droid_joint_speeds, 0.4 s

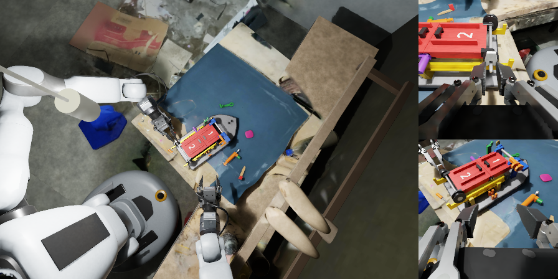R joints 42 42 -123 113 81 13 9, 443 -74 136, 46 63 -63, 81 -58 1, 60. L joints 10 -30 58 -78 -44 -22 52, 411 161 65, 1 -86 -52, -100 0 -2, 17. Camera 463 -40 1087, 8 11 -99, 81 -59 0

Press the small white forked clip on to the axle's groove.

[0.00, 0.00, 0.00, 0.00, 0.00, 0.00, 0.00, 0.39, 0.02, -0.03, 0.01, 0.04, 0.01, -0.02, -0.01, 1.00]
